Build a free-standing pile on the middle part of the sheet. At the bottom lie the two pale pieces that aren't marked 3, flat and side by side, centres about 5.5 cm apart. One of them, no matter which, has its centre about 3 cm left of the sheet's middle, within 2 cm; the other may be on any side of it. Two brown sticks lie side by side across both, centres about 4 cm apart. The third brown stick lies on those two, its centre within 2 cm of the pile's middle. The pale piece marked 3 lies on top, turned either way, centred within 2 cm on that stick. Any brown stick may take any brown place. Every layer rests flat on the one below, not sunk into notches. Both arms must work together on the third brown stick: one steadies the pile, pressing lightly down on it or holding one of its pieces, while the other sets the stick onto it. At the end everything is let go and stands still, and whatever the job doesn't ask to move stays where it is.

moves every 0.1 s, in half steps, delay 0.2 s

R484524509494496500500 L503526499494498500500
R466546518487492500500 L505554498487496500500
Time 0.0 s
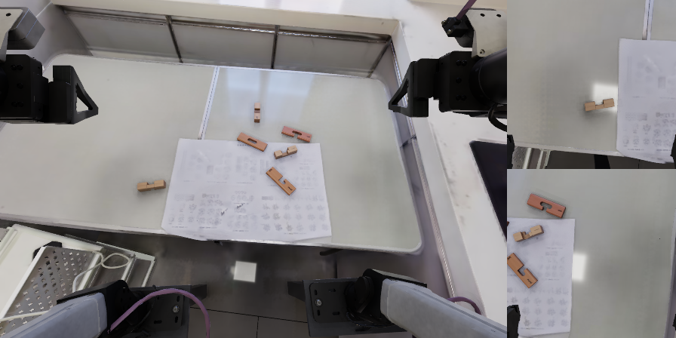C564 R571561310495588547600504504090 L434564305503590544600497500090

R467548520487492500500 L503552499487496502500
R465554528488494498500 L504554501487494502500
R463554531491494497500 L504558506487492502500
R455562535488492498500 L505576504483492500500
R468548531492496499500 L503560503487492502500
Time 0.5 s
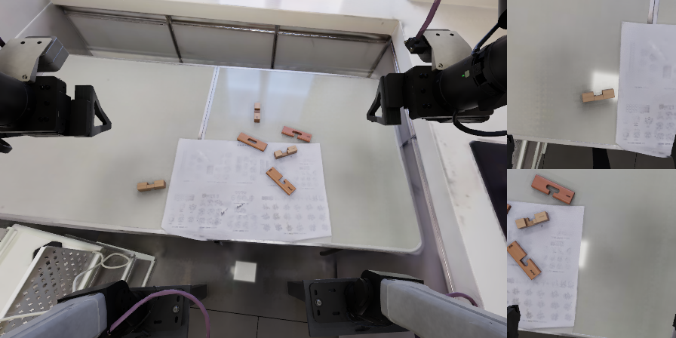C564 R565571312492592537599504511090 L435574304503593535600496502090

R468550531492496497500 L502558505487492502500
R463552531492496497500 L502560507487492502500
R452564534489492496500 L505576504482492502500
R464552529490494498500 L503562503485492501500
R464552529491496497500 L503560503487492502500
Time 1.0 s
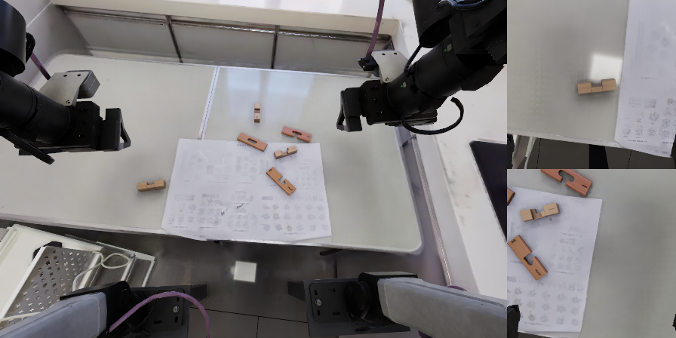C564 R556582317491596528598504517090 L436588303502597523600497506090

R461552531491494497500 L503562503487492502500
R452564532487492495500 L504576499481492500500
R463554525491494497500 L504562499483494500500
R465552528491494497500 L504558501485492501500
R460552528491494497500 L504558499487492502500
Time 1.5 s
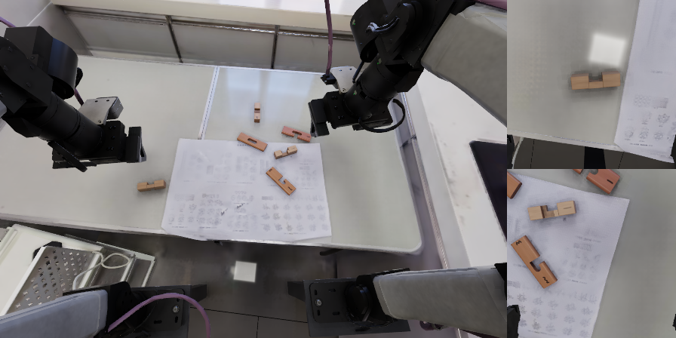C564 R548595322492598517597504523090 L437602303502599512599497510090

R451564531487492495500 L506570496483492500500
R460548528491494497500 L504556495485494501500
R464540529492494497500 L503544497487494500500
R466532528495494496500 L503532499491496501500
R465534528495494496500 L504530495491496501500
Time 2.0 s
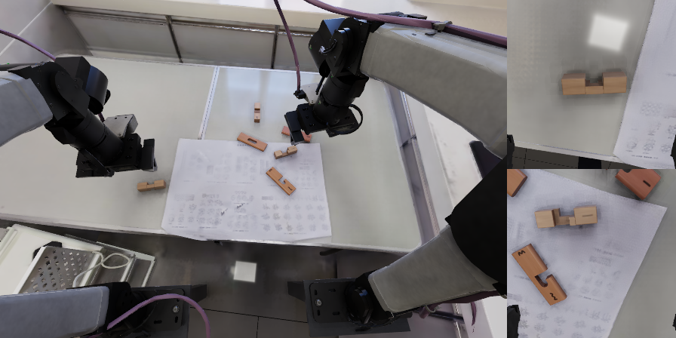C564 R541606325493600507596505528090 L438612304502600504599497513090

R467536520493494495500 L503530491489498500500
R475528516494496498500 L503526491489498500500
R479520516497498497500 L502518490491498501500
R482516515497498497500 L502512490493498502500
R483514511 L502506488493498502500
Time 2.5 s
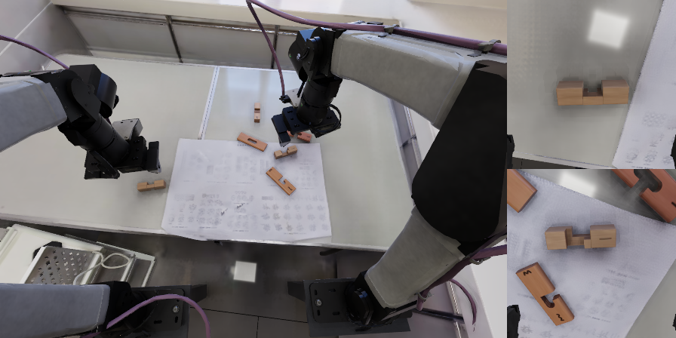C564 R536613329495600503595504532090 L439616304502600501599498515090

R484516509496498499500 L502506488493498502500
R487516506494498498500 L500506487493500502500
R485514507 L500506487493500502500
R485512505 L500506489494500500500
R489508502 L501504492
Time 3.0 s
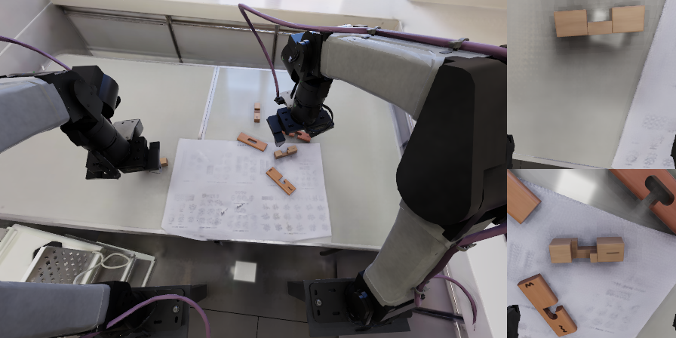C564 R534616331495600501594504533090 L439617304502600501599498515090

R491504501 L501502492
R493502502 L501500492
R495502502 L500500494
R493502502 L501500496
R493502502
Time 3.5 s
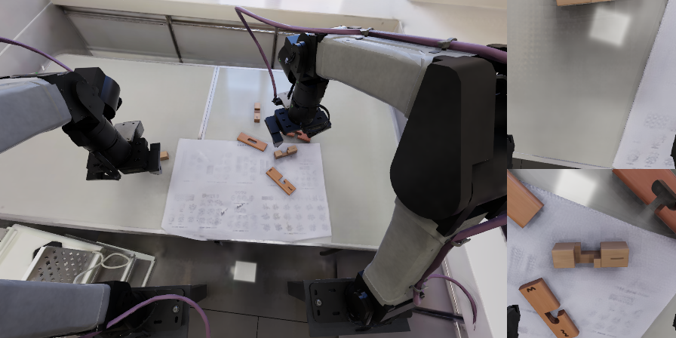C564 R533616331495600500594504533090 L439617304502600499599498515090

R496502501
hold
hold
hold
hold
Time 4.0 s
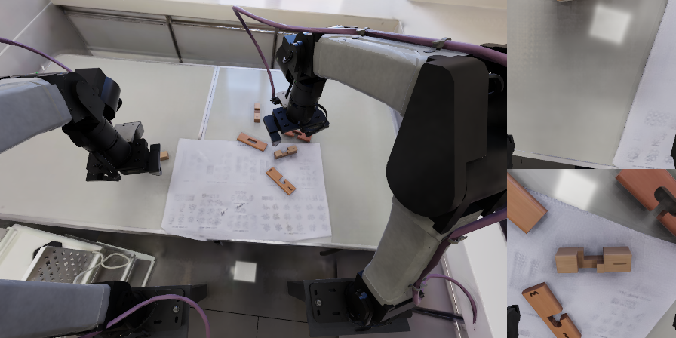C564 R532617332495600501594504533090 L439617303502600499599498515090

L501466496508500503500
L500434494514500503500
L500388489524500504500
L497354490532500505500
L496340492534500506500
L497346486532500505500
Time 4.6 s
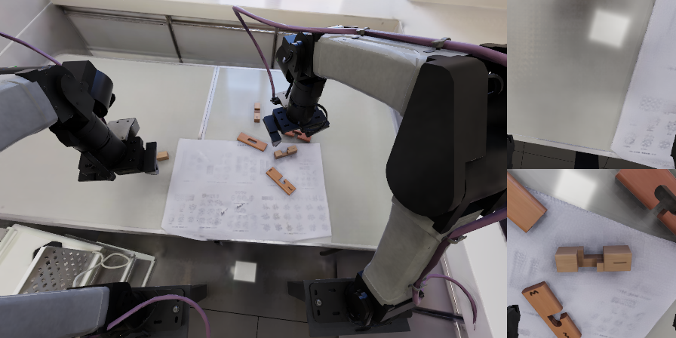C564 R532617332496600500594504533090 L439606301501600507599498515090

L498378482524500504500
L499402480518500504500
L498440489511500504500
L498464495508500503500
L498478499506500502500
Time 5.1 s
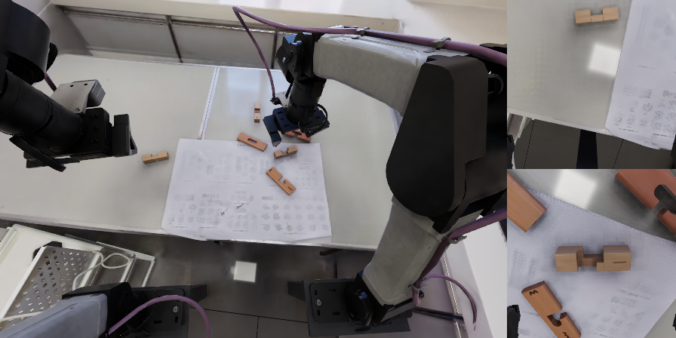C564 R532617332496600500594504533090 L439584299499598521599498515090

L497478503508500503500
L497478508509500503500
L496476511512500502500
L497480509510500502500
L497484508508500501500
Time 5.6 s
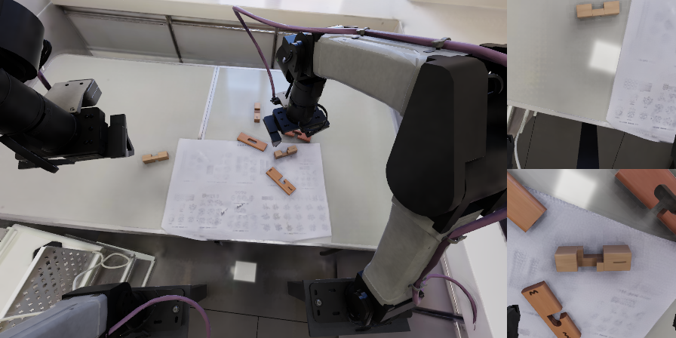C564 R532617332496600500594504533090 L439583298499598520599498515090

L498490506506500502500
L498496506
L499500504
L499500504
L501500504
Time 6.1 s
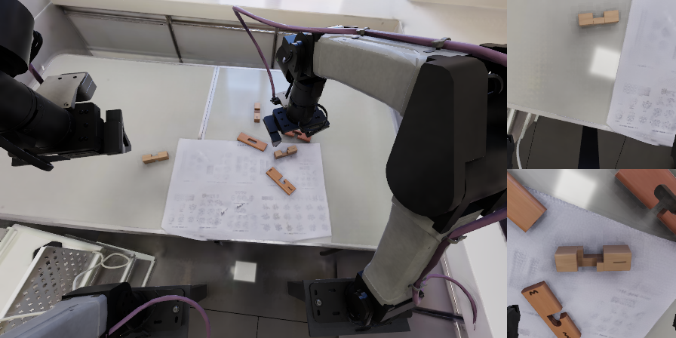C564 R532617332496600500594504533090 L439581298498597523599499515090

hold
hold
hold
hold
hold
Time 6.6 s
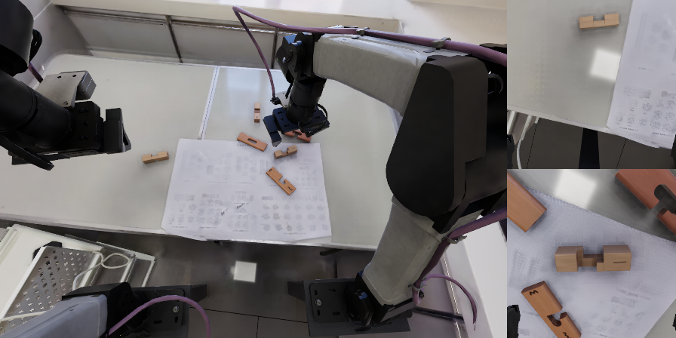C564 R532617332496600500594504533090 L439581299498597524599499515090

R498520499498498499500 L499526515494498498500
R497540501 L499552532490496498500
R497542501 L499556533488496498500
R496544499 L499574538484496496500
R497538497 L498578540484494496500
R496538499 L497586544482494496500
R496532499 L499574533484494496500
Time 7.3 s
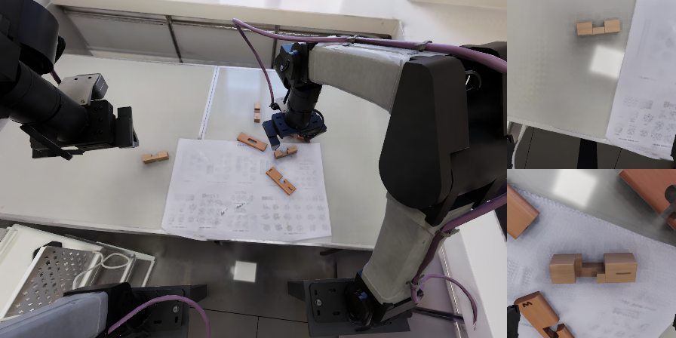C564 R532622332496600498594504533090 L439589306498598519599499517090

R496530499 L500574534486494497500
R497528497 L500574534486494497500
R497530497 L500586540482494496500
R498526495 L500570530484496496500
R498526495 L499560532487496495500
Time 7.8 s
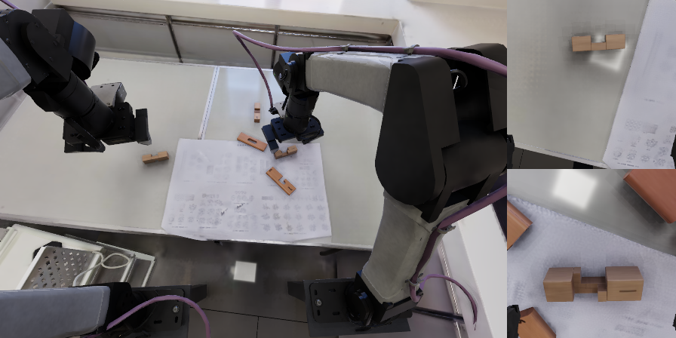C564 R532627332496600499594504533090 L438603314499599510598499520090

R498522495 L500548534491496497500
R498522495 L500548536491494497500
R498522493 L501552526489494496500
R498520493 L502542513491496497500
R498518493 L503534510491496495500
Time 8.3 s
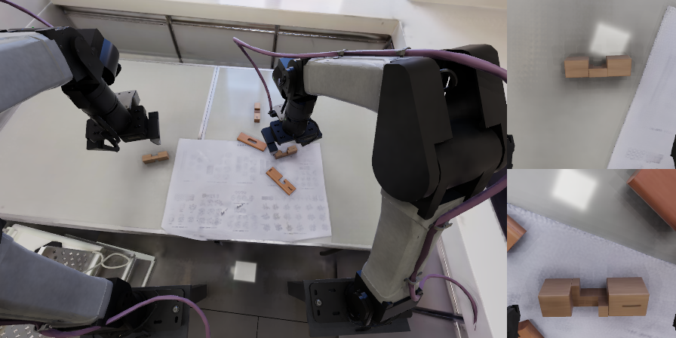C564 R532629333496600499594504533090 L438613321499600504598500522090

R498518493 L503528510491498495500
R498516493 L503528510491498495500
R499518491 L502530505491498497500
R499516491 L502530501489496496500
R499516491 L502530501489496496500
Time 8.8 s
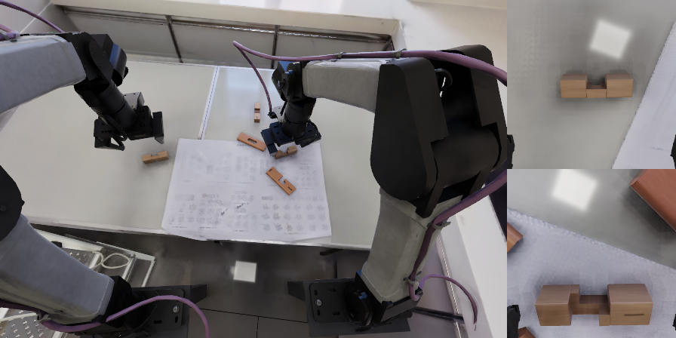C564 R532631333496600499594504533090 L437616324499600503597500523090

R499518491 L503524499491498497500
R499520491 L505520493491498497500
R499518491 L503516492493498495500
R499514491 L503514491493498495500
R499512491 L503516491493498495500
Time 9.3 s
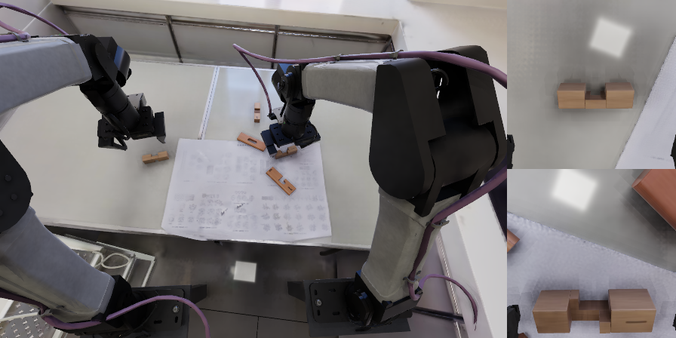C564 R532632333496600499594504533090 L437618325500600502597500523090

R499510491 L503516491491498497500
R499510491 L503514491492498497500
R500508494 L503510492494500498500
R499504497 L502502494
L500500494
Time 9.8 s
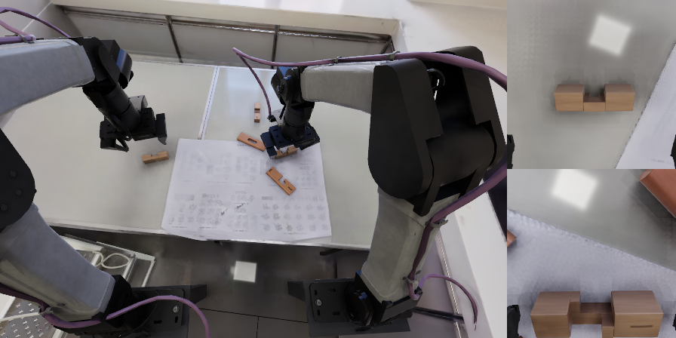C564 R532633332496600499594504534090 L438620325500600500597500524090

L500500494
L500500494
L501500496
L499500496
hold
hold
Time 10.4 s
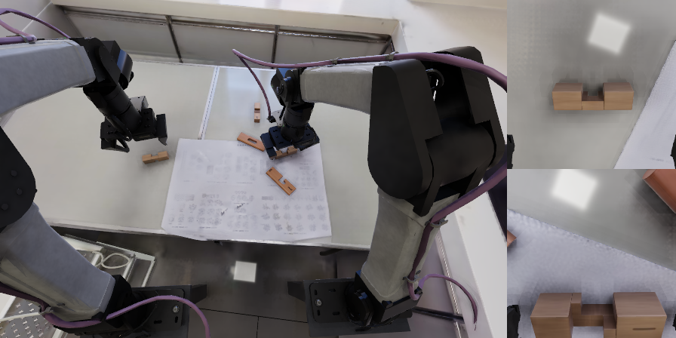C564 R532634332496600499594504534090 L438620325501600499597499524090

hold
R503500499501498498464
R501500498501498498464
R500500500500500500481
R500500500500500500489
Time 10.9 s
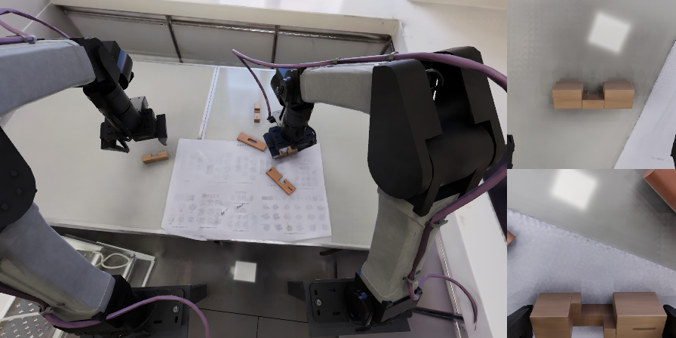C564 R532634332496600499594504534066 L438620325501600499597499524090

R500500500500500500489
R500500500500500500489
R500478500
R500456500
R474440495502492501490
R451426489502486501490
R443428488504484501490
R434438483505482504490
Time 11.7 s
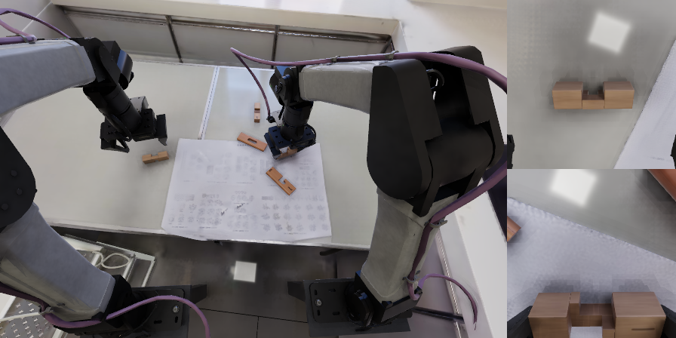C564 R529631330498600497593503537066 L438620325501600499597499524090

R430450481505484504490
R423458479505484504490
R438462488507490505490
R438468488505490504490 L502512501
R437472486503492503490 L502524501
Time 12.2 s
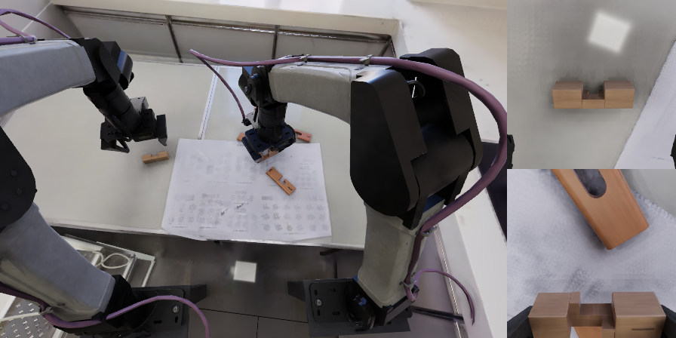C564 R513626325498600497586503551066 L438620325501600499597499524090

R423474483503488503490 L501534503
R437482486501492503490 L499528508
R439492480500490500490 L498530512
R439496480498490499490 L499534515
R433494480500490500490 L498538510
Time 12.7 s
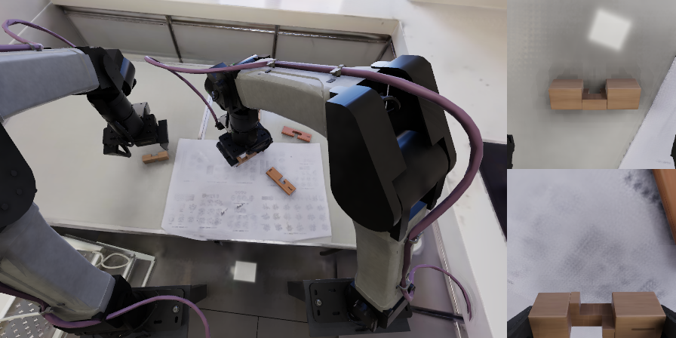C564 R500624322497600499580503559066 L438623323501600498597499524090

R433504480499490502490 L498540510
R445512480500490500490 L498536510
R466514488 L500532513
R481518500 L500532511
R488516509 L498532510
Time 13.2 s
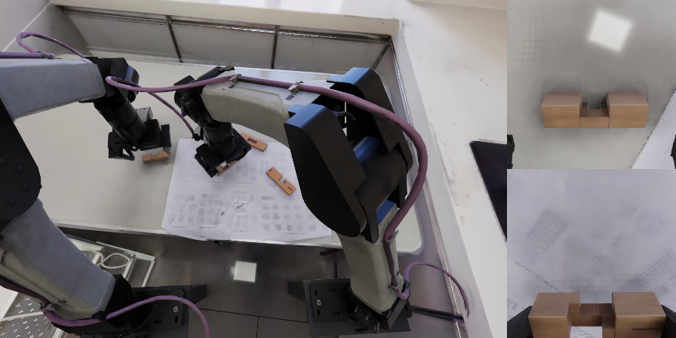C564 R489627317499600497575503567066 L438628323501600498597499524090

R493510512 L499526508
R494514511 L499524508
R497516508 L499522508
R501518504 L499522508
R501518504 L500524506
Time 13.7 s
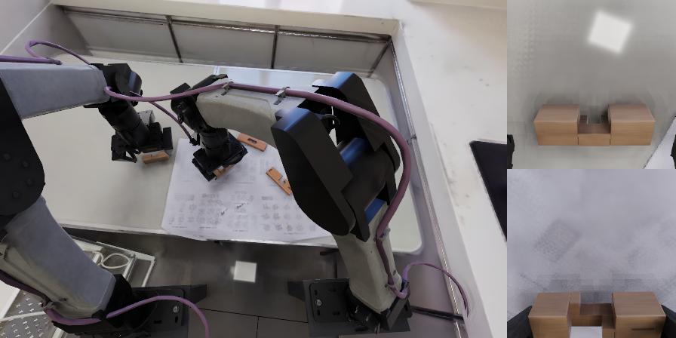C564 R487630317498600498575503567066 L438631324501600499597499524090

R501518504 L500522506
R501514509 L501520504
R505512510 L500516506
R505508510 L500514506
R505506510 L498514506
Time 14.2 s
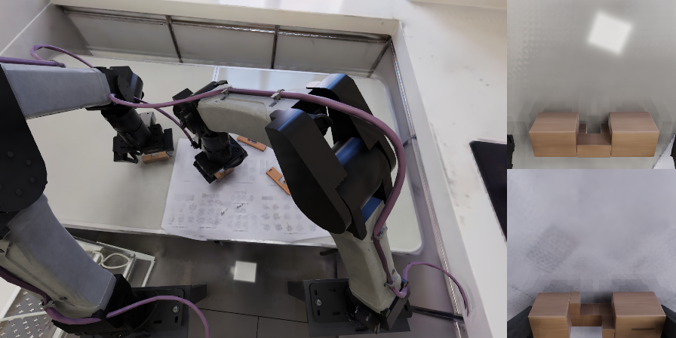C564 R487633317498600498575503567066 L438633324501600499597499524090

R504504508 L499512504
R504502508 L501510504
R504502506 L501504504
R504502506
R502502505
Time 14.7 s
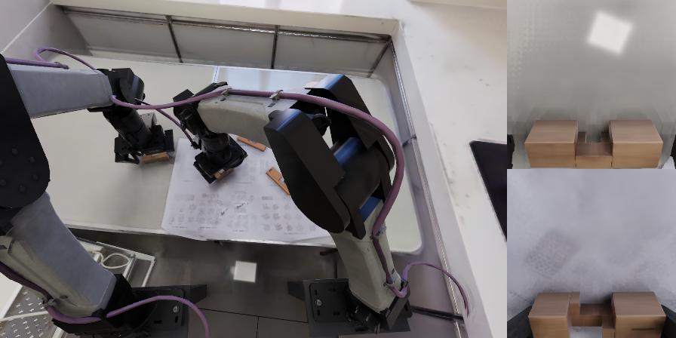C564 R487633317498600498575503567066 L438634324501600499597499524090

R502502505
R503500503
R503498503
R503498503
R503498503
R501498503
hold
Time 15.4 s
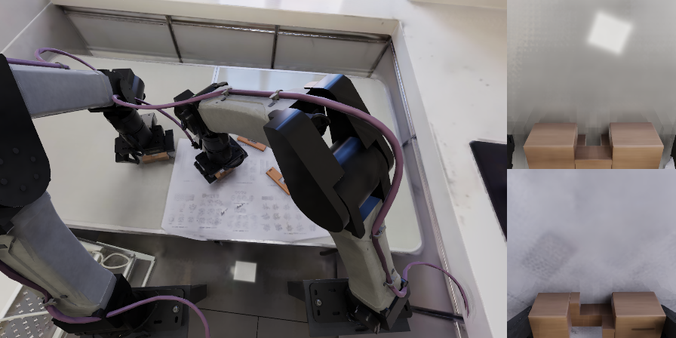C564 R488634317498600498575503566066 L438635324501600499597499524090

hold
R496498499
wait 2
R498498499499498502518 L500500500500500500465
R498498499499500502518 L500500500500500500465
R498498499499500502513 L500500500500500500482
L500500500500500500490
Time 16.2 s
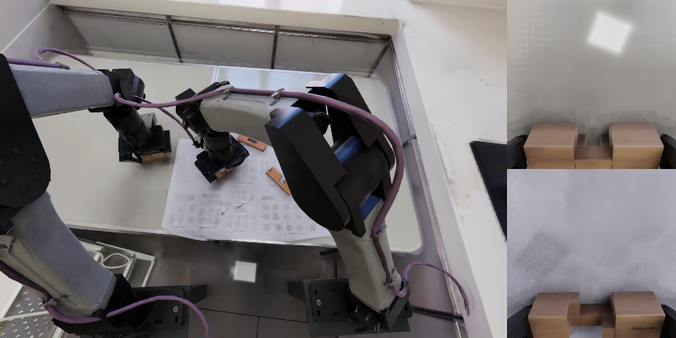C564 R488634318498600498575503566082 L438635324501600499597499524066

L500498500500500500490
L500498500500500500490
R500482500
R499468502
R508444507502494501500 L499476502
R518422515502488501500 L500452500
R546430527502482501500 L522442493500492500490
R567438539501480503500 L544440480500486500490
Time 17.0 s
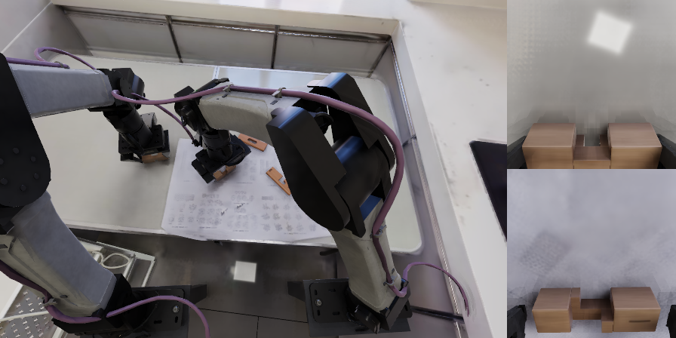C564 R488631318498600497574503567082 L438633325501600499597499524066

R580452544501478503500 L561438473500482500490
R581464542501474503463 L574450467502478501490
R577472534502472501463 L577466462500476500490
R572474530502470501479 L582482455500472500490
R554474522502474501500 L561490460498476499490
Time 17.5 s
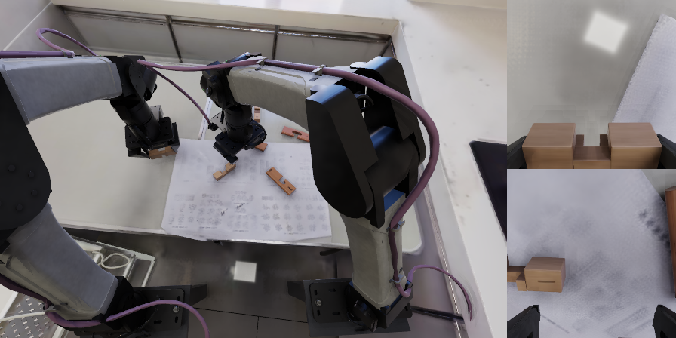C564 R502626328498600497568504573047 L450625323501600500595499530066

R555472524502476501500 L560490462500474500490
R560472528502474501500 L565486466503474499490
R569470533502474501500 L576486461503472499490
R557468529503478503500 L565486468503476499490
R556468533504478501500 L562486469503474499490
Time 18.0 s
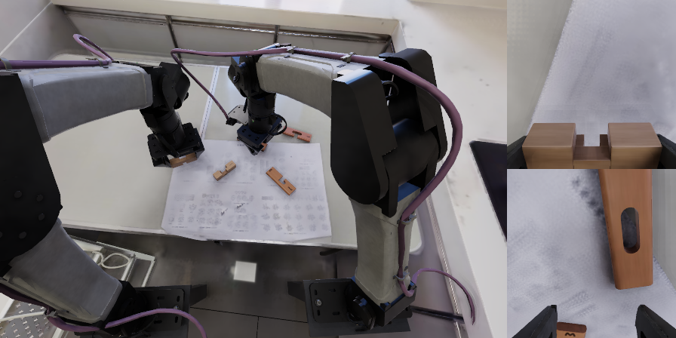C564 R514625334498600495559505580045 L465625317501600498591500541066

R555468535504476501500 L565488468503472499490
R562468539506474502500 L572488464503472499490
R553476530504478501500 L561488467503478499490
R554482526500478500500 L556488469503476499490
R549484524500478500500 L550488473503476499490
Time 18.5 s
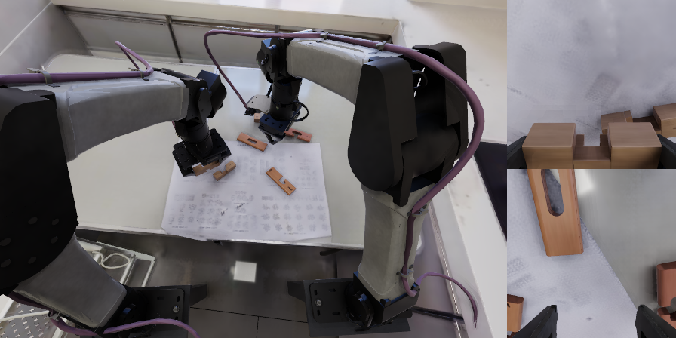C564 R526623342497600497551504586045 L480625312501600498587500550066

R546486525500478500500 L547488476503476499490
R543496517496480499500 L546488478503480499490
R536502511494484498500 L538486484503482499490
R530504506494486498500 L529488489503486499490
R524502504494488498500 L522490491502488501490
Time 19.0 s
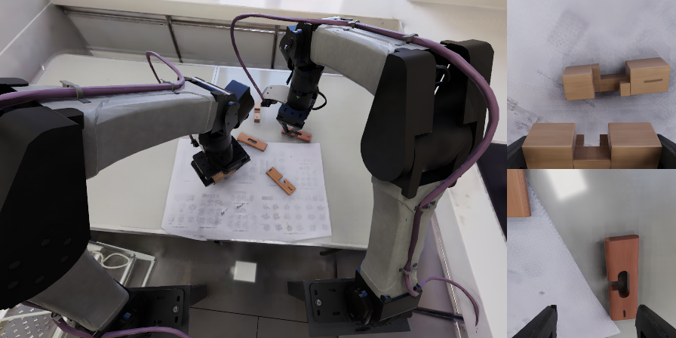C564 R534620348496600499543503590045 L490625308501600499581500559066

R522500504494488498500 L519492490500490500490
R521500506496490501500 L517494489499490502490
R520502503496492501500 L515496488499492502490
R520502503496492501500 L514498486499492502490
R516502502496492501500 L511500487497494503490
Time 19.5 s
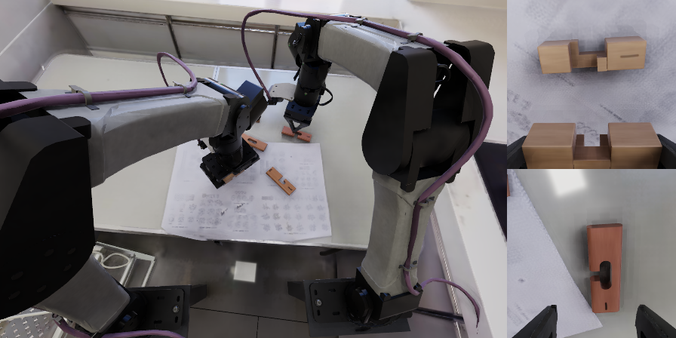C564 R538620350497600498539503592045 L495623307502600501578498563066

R509502499496494501500 L505500491497496503490
R506502496496496501500 L500500494
R502502494496496501500 L496502492
R502502494 L495502490
R502502494 L495500490
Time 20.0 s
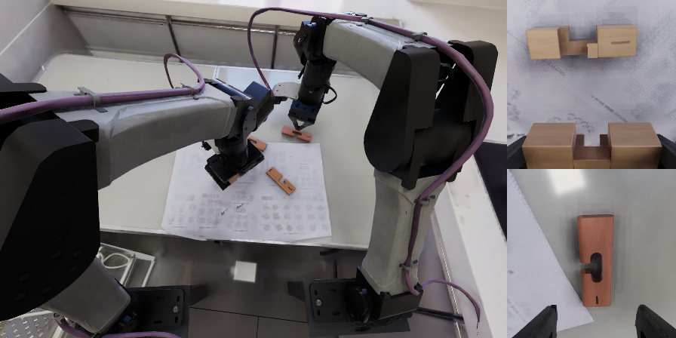C564 R540620350497600498537503593045 L496623307502600501577498564066

R502502494 L495500490
R501502496 L496502492
L496500494
L497500497
hold
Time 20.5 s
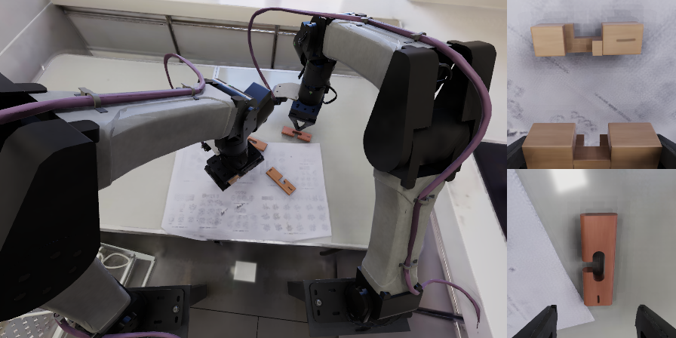C564 R540620350497600497536504593045 L496623306502600499576499564066

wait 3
R492518505 L501516498
R486534510 L503532497502498501490
R483546513 L504544495
R480546514502502501500 L501548496
R485530512 L501534503
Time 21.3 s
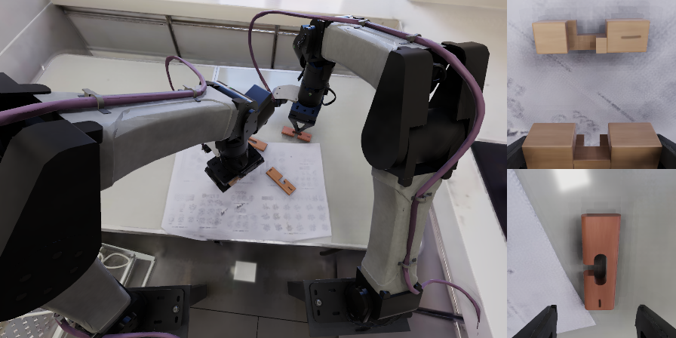C564 R540624350497600495536506593045 L496626305501600498576500565066

R484526509 L503526510
R483526505 L503524510
R485526501 L500522506
R486528497 L499522502
R486528497 L499520504
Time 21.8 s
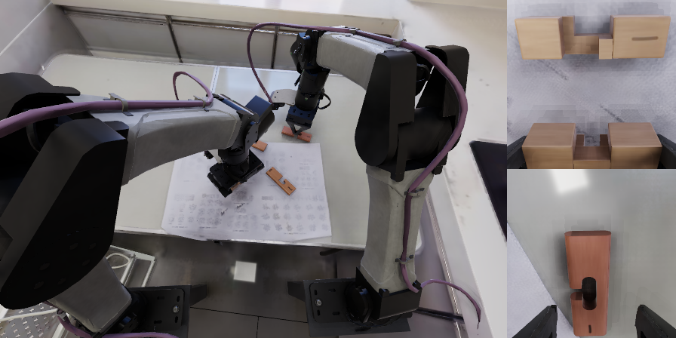C564 R539628352497600496536505593045 L497630305501600499576500565066

R488526498 L499520504
R487526495 L497520501
R487526495 L497518501
R489526494 L497514501
R489524496 L497512501
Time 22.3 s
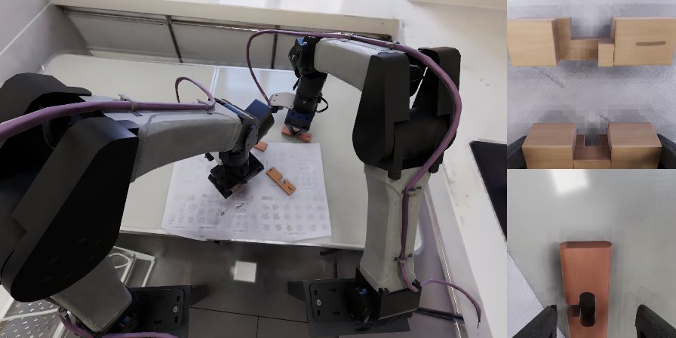C564 R539631353497600496536505593045 L497632305501600499576500565066

R489520494 L497510501
R489514494 L496510501
R489512494 L496510501
R489510494 L497508501
R489510494 L499506502
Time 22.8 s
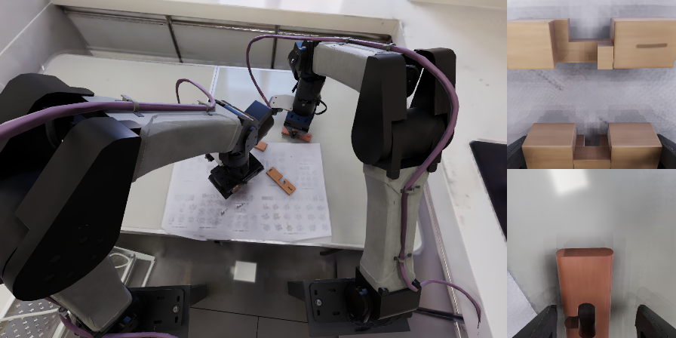C564 R539633353497600496536505593045 L497633305501600499576499565066

R489508494
R493506495
hold
hold
hold
